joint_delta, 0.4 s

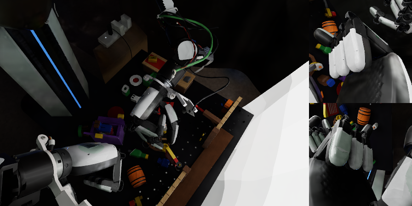R joints 14 -61 89 -148 78 11, 508 -254 177, 2 -32 -95, -8 -95 32, 61, tips 37 114 71, 39 29 79, 24 75 5, 40 72 -8, 55 71 -20. L joints 16 -90 100 95 -57 50, 548 -58 124, 57 -25 -79, -40 -92 1, 13, tips 19 -91 78, 18 -52 80, 14 -73 18, 31 -74 7, 48 -74 -3. Camera 628 -214 665, -28 38 -88, 80 59 0

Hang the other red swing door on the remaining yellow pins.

R634604388449544651506t500500500i500500500 L483605326471658428509t500500500i500500500
